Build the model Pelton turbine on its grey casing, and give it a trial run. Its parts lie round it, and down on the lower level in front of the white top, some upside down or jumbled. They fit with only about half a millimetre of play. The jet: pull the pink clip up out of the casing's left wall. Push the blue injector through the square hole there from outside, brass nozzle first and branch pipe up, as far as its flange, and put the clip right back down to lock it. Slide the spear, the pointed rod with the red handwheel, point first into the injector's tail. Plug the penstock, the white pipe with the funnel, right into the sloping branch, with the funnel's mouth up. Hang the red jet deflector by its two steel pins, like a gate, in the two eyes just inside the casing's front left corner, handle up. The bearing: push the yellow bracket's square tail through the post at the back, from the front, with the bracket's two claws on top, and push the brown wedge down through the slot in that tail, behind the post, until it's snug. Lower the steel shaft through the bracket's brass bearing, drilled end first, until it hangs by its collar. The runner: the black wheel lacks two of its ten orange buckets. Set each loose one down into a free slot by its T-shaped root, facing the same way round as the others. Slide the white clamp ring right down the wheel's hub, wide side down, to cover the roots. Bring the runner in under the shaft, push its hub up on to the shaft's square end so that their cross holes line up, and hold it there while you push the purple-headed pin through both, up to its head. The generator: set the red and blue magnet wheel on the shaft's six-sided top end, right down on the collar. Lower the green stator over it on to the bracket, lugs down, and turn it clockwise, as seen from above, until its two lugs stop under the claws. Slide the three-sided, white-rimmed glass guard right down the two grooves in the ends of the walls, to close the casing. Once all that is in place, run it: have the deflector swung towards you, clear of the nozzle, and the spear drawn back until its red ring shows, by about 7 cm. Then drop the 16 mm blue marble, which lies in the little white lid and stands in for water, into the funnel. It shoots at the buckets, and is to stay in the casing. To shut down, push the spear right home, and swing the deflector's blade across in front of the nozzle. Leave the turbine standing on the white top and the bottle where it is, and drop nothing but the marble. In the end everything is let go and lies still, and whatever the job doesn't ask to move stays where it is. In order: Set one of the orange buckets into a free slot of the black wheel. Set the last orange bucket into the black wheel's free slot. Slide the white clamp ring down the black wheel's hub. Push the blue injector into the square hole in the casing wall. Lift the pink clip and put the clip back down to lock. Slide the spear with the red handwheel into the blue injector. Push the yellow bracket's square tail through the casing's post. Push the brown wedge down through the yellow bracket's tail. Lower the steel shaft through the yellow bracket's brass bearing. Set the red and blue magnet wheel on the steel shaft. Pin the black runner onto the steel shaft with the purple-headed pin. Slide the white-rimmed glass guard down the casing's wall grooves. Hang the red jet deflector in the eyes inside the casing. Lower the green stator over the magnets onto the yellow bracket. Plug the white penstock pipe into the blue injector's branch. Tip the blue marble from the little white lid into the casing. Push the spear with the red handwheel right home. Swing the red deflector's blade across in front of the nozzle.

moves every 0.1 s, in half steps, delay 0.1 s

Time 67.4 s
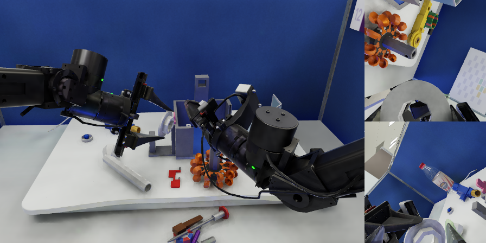C528 R505565380444487582539583540055 L493574384587540528526413542060

L518470507487508479490
L517468509487510481490
L517470509487510481490
L514476505489510485490
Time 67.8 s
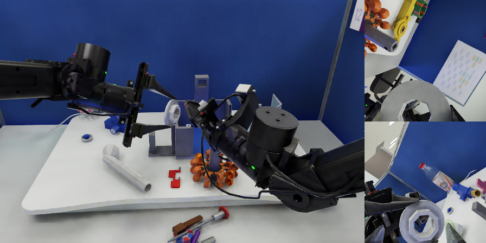C528 R505565380444487582539583540055 L495570386591533523519414548060

L512478503491508487490
L510478503493508488490
L510480503493508490490
L510480503493508490490
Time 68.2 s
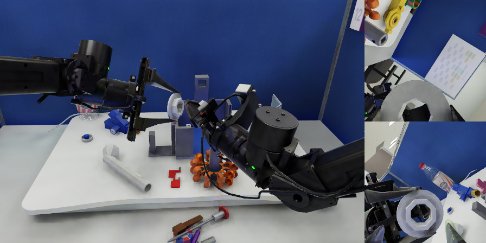C528 R505565380444487582539583540055 L497568388594529518516416552060

L510482501493508490490
L508486498494508492490
L504490498498506494490
L502492496
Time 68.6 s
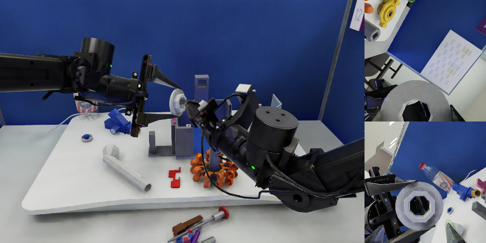C528 R505565380444487582539583540055 L498566389595526515514417555060

L502492496
L502492496
L502492496
L502494496
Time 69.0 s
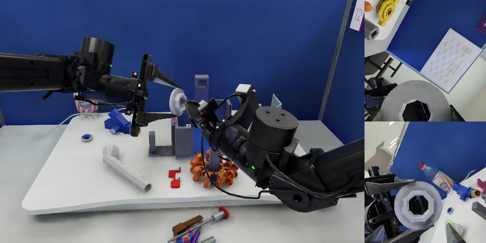C528 R505565380444487582539583540055 L499566389596525514514417555060

hold
hold
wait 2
R493498512502500500494
R487494521502500500494
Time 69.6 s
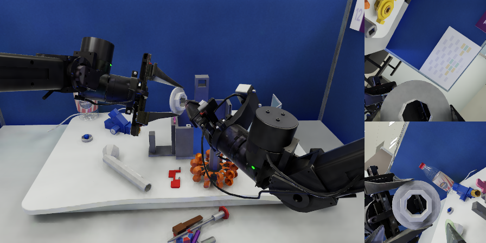C528 R504565380444487582539583540053 L499565388596524513513417555060

R487492521
R487490515
R487494513
R489496513
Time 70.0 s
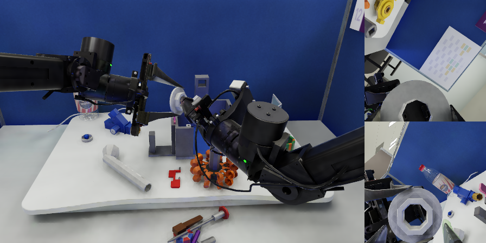C528 R502564384444487582539583540049 L499565388596524513513417554060

R491496510
R491496510
R489496511
R491496512
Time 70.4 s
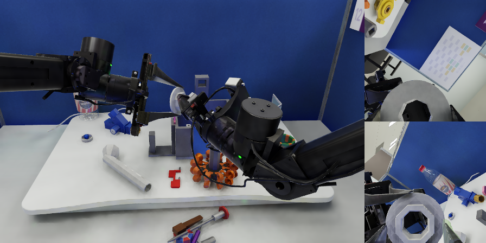C528 R500564386444487582539583540049 L499565388596524513513417554060

R494496506
hold
hold
hold
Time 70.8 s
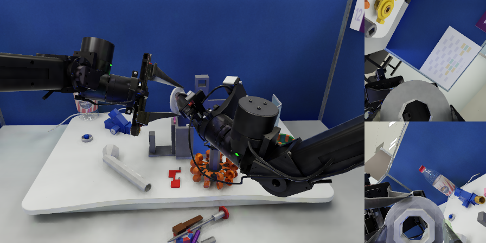C528 R500563387444487582539583540049 L499565388596524513513417555060

hold
R500500500500498500460
R500500500500500500460
R500500498500500500464
R502500498500500500465
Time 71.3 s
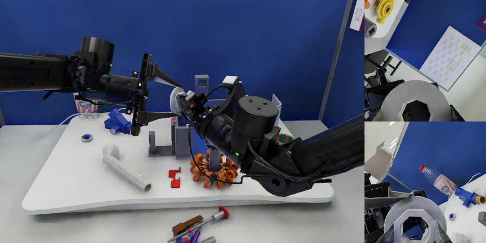C528 R500563387444487581539583540035 L499565388596524513513417555060

R502500500500500500465
hold
L500500500500500500514
R500500500 L500500500500500500512
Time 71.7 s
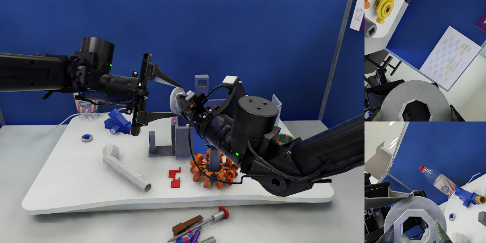C528 R500563387444487581539583540035 L499565388596524513513417555060

L482494497500500500510
L464490496
R506506502493502486490 L456490495
R514514505486504473490 L458492494
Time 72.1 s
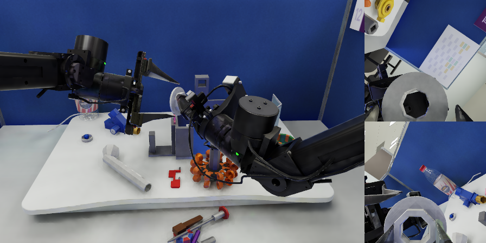C528 R500563387443488581539583540035 L495564388596524513513417555071

R518518507482506465490 L464492494
R518526507480506461490 L468490494
R520530507480504459490 L482494497
R521528509480504459490 L494498498
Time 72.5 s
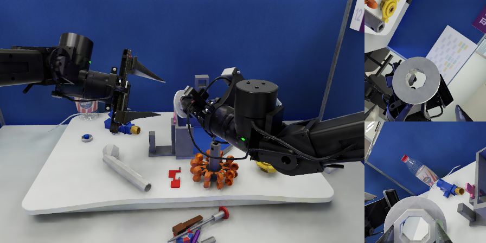C528 R503565388444507583556577531035 L489563387596524513513417555071

R522528507480504461490
R522526505478504461490
R522526505478504461490
R524526505478504461490
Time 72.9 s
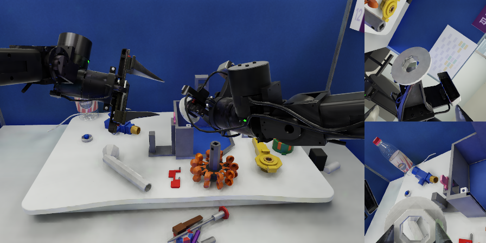C528 R506569389451532581574564519035 L488562387596524513513417555071

R526530504478504459490
R528528506478502459490
R528528506478502459490
R528528504478502461490
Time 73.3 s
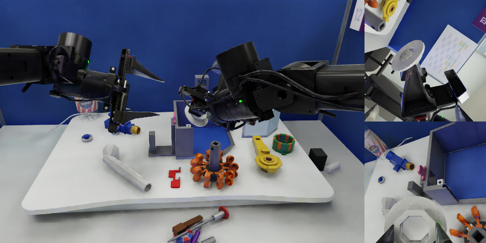C528 R510572390461554575587548511035 L488562387596524513513417555071

R528528502478502461490
R530526504478502461490
R530526504476500461490
R530524502476500461490
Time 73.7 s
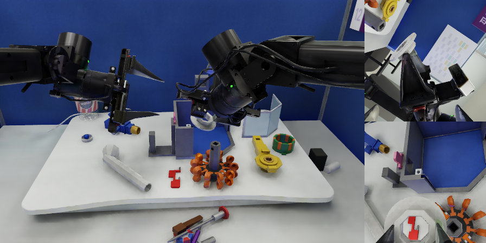C528 R513576391473569567595531506035 L488562387596524513513417555071

R532528500476498461490
R532532500476498461490
R528536500480500469490
R522534499487500477490
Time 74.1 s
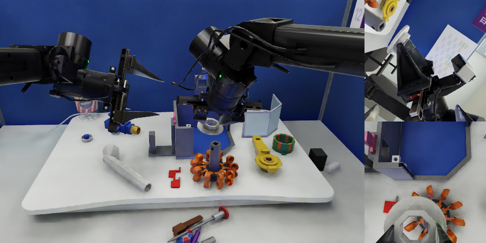C528 R517580391488582556599512504035 L488562387596524513513417555071

R518528501491500483490
R514520503495500486490
R512518503499500490490
R510516501500500494490
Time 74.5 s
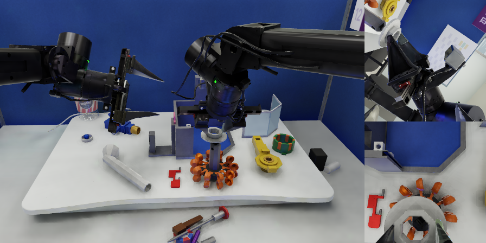C528 R519586391494586550600504504035 L488562387596524513513417555071

R508516502
R506512502
R506510502
R506506502
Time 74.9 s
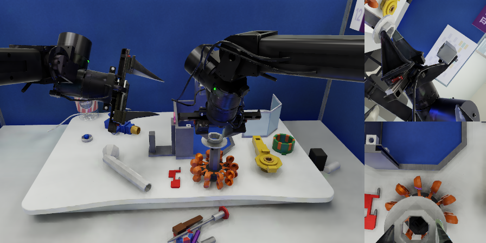C528 R519589391495587550600504504035 L488562387596524513513417554071

R506500502
R506498502
R506498502
R506498502
R506498502
R506498502
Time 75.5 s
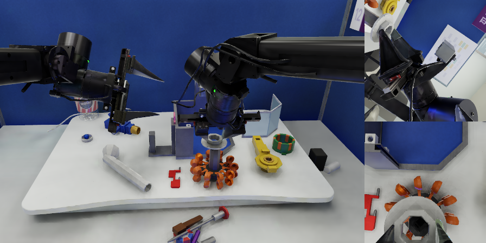C528 R519589391495586550600504505035 L488562387596524513513417554071

R506500500
hold
hold
hold
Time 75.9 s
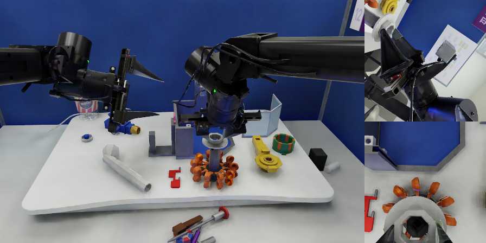C528 R520589391496586551600502504035 L488562387596524513513417554071

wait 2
R500502498500502500490
R500504498
R500504500
R498504500
R498504500
R498504502
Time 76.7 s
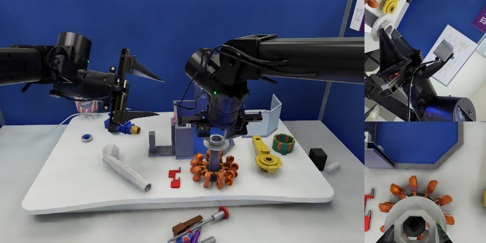C528 R520590391497586550600502504035 L488562387596524513513417554071

R498504500
R498504500
R498504500
R498504500
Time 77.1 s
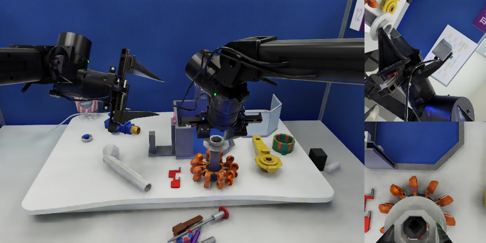C528 R520591391496586551600502504035 L488562387596524513513417554071

R498504500
R498506500
R498508500
R498508500
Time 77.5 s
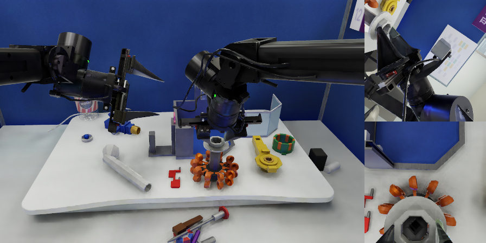C528 R520592391496586551600502504035 L488562387596524513513417554071

R498508502
R498512502
R498514500
R498516500
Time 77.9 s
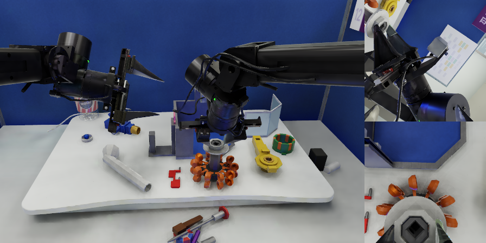C528 R520593391496586551600502504035 L488562387596524513513417554071

R498516502
R496514502
R496510502
R498512500
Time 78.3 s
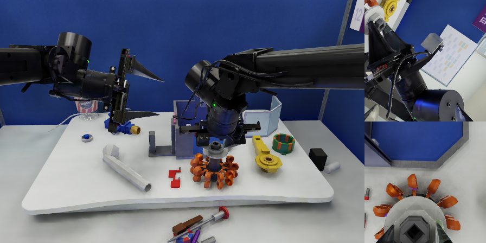C528 R520596391496586551600502504035 L488562387596524513513417554071

R498516500
R498518500
R498518500
R498516500
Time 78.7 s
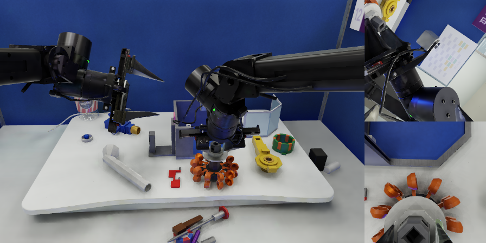C528 R520598391496586551600502504035 L488562387596524513513417554071

R498516500
R498518500
R498520500
R498520502
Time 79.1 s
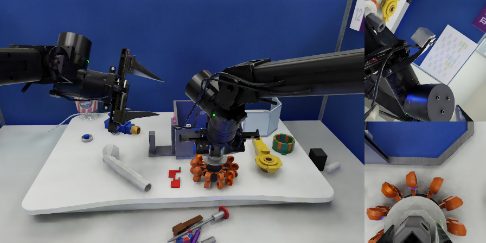C528 R520601391496586551600502504035 L488562387596524513513417554071

R498518502
R498518500
R498520500
R498522500
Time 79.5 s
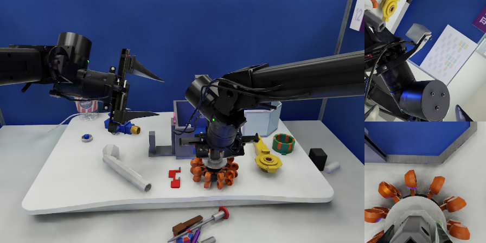C528 R520604391496586551600502504035 L488562387596524513513417554071

R498522502
R498518502
R498516500
R498514500
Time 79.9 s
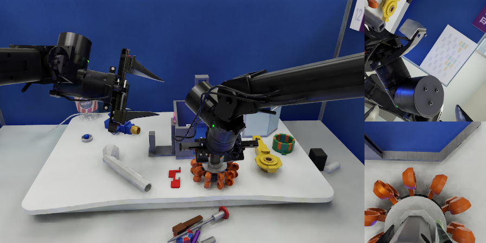C528 R520606391496586551600502504035 L488562387596524513513417554071

R498512500
R498510500498500500490
R498508500
R498506500
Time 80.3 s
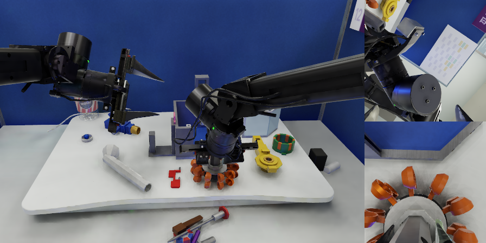C528 R520607391496586551600502504035 L488562387596524513513417554071

R498504500
R498502502
hold
hold
hold
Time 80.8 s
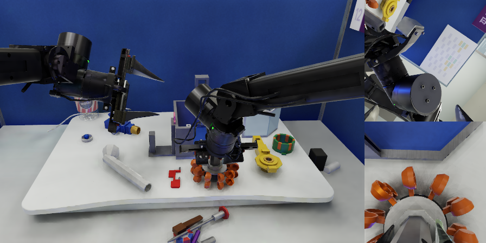C528 R520607391497586551600502504035 L488562387596524513513417554071

hold
R498500500500500500516 L487512513514496507463
R500500500500500500516 L474524529527492514463
R501476486500500500513 L466534538535488520478
R502450474 L466540540535488524500
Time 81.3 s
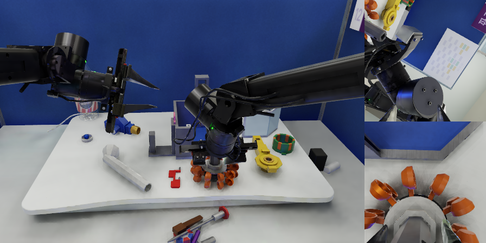C528 R520607390497587550600501504050 L484565390594527520517412544035

R499426486508500498500 L470536538533490524500
R498420504514502495500 L472534534529492522500
R499430512514502493500 L474528529525494518500
R493434522516502493500 L476528529523494517500
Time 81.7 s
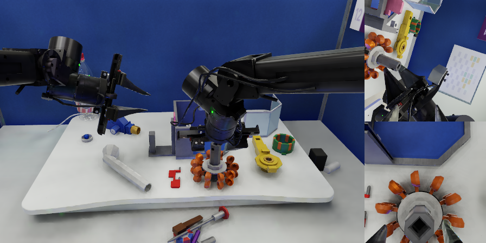C528 R519595390497584554600501504050 L480569396590534528525408530035

R486438533519502491500 L476528531525494520500
R482440537521502491500 L474528531523496521500
R468456538522502495500 L472528530523496521500
R452468539524500499500 L472528530523496523500
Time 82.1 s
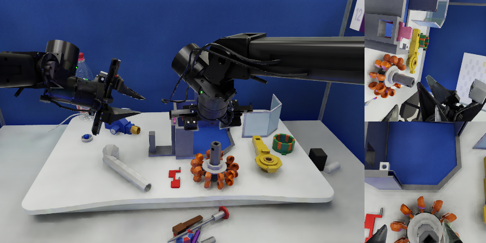C528 R515584396500577564600497503050 L475573400585539535535408518035

R444476537524498501500 L474526529523496521500
R440478536524498505500 L470530534525498526500
R436482538525500510500 L466532538528498530500
R456488525518500507500 L476524529521498523500
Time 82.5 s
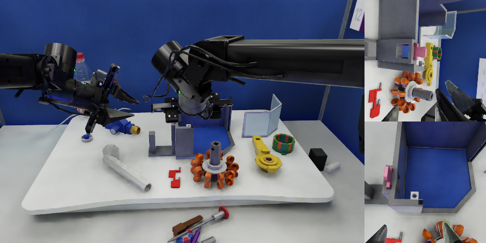C528 R504581403498568573600499504050 L471578405579545542547412506035

R465492524516500505500 L474522529521498523500
R466492530516502505500 L470528536524500527500
R472502534512502505500 L461534542528500536500
R486508533508500502500 L459534544530502538500
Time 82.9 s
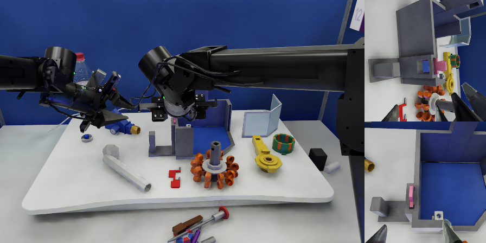C528 R496583408496562578600502504050 L465583411571552548562422493035

R497500522 L459532544528502538500
R497494510 L459532544526504538500
R496494500 L459532544526504540500
R496494498 L459532542524506539500
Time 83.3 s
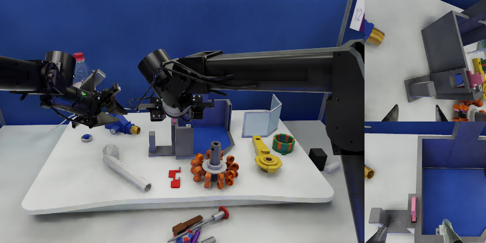C528 R496584412496561579600502503050 L459588417561558554576437481035

R496496498 L459532542522506541500
R498496500 L459532542522508541500
R500496500 L457532542520508541500
L457532542520508541500
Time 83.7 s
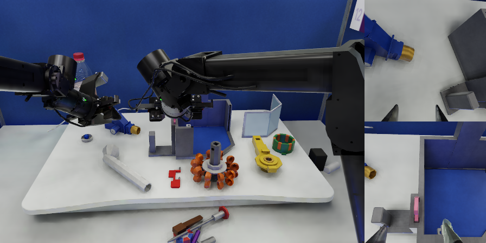C528 R496584411495560580600503504050 L452594424550564558587460470035

L457530542517508543500
L462528538516508541500
L472518526510506529500
L479516523509504523500
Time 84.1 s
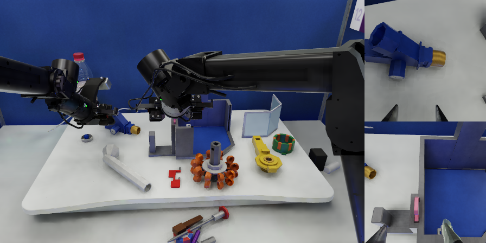C528 R496584411495560580600503504050 L446599431538569561591484462035

L480516525507504520500
L480518525507502518500
L483516519505502516500
L489512517503500510500
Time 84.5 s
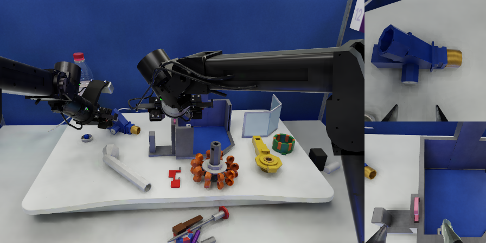C528 R496583411495560580600503504050 L444603434533571562591495458035

L493510518504498506500
L497512516
L499510516
L499510516
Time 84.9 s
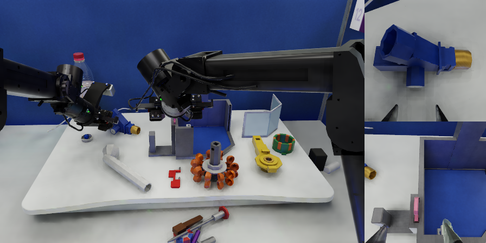C528 R496583411495560580600503504050 L444605436532571563591497458035

L497504512
L498502506
L496498506
L496498506
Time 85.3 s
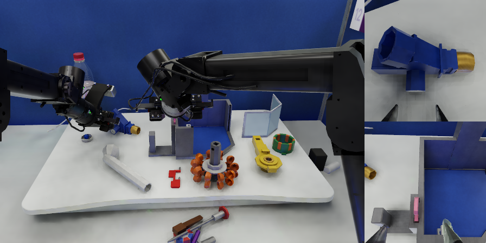C528 R496583411495560580600503504050 L444606438532571563590497457035

L496500504
L496500504
hold
hold
hold
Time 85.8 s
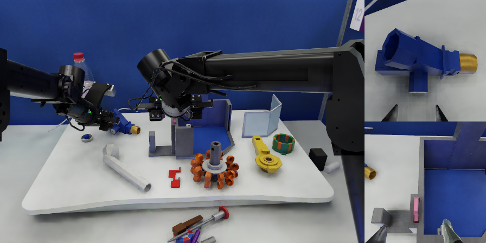C528 R496583411495560580600503504050 L444605438530571564591499458035

hold
R499512516500500500472 L506514508
R496522528500500500472 L509522517
R496524528498498500484 L507518514
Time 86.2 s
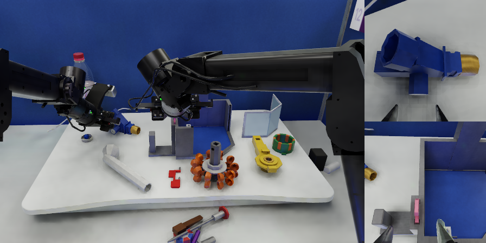C528 R496584413496559580600503503025 L445608439530571563591499458035

R495524524 L505512516
R493520522 L505510518502500500500
R493520520 L507512514
R493518516 L507510512
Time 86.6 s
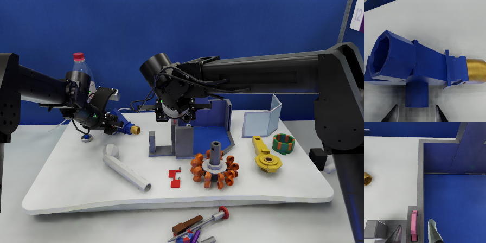C528 R496587417496560580600503504023 L445611442530571563591499458035

R495514516 L505506512
R495514516 L503506512
R495514510 L502504508
R496510506 L502504508
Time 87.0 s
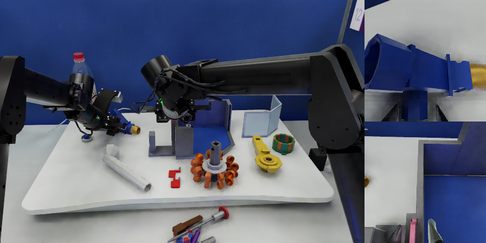C528 R496589419496560580600503503023 L446613443530571563591499458035

R494508502 L503506510
R494508502 L503504510
R494508502 L504502504
R496508502
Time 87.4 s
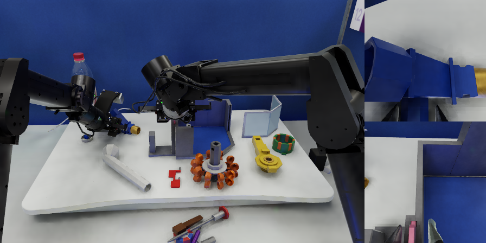C528 R496589420495560580600503504023 L447614445530571563591499458035

R498506502
hold
hold
hold
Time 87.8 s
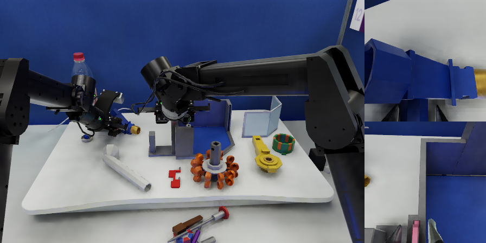C528 R495590420495560580600503505023 L447614445530571563591499458035

R500500500500502500477 L500498502500500500465
R500500500500502500477 L500496502500500500465
R504502500500502498490 L500498500500500500479
L500498500500500500479
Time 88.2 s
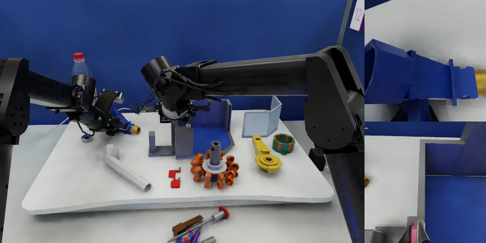C528 R495590420495560580600503504004 L447614445530571563591499458022

L500498500500500500479
hold
R502496500 L500494500
R500492498 L500490500
R502486498 L500484500
R502482500 L502478502
